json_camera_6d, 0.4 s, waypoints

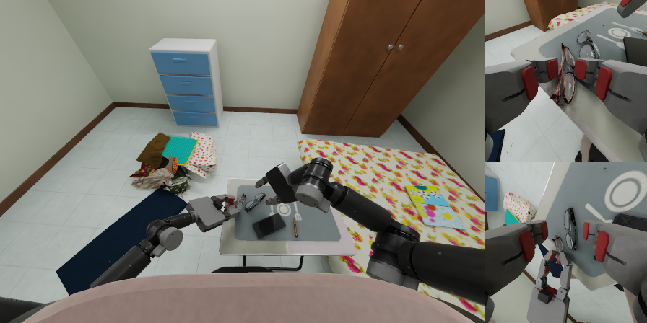R 107 159 830, -26 35 90, 49 85 -19, 79. L -33 219 877, 61 -2 79, 64 60 -48, 24. Base. Camera 829, 0 -65 -76
{"right": {"position": [0.107, 0.159, 0.830], "rotation": [0.829, -0.395, 0.396, 0.494, 0.849, -0.187], "gripper": 0.079}, "left": {"position": [-0.033, 0.219, 0.877], "rotation": [0.469, -0.799, -0.377, 0.640, 0.601, -0.479], "gripper": 0.024}, "base": [0.000, 0.000, 0.000]}

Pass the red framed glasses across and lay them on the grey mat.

{"right": {"position": [0.107, 0.159, 0.830], "rotation": [0.829, -0.395, 0.395, 0.494, 0.849, -0.186], "gripper": 0.078}, "left": {"position": [-0.036, 0.214, 0.872], "rotation": [0.466, -0.796, -0.387, 0.640, 0.605, -0.473], "gripper": 0.023}, "base": [0.000, 0.000, 0.001]}
